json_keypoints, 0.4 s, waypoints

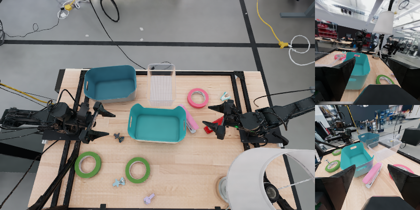R 28 -203 191, 36 86 -37, 89 -44 -15, 80. L -30 220 221, -15 -99 4, -97 16 17, 80. Camera -252 14 922, 41 1 -91, 2 -100 0
{"right": {"points": [-14.8, -305.1, 236.2, -15.9, -180.7, 199.0, 72.4, -224.4, 183.5]}, "left": {"points": [-11.7, 338.7, 216.7, -78.6, 228.1, 229.8, 18.5, 212.4, 212.9]}}

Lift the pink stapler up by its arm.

{"right": {"points": [-19.3, -264.1, 240.8, -3.7, -157.6, 171.2, 61.6, -217.1, 153.1]}}
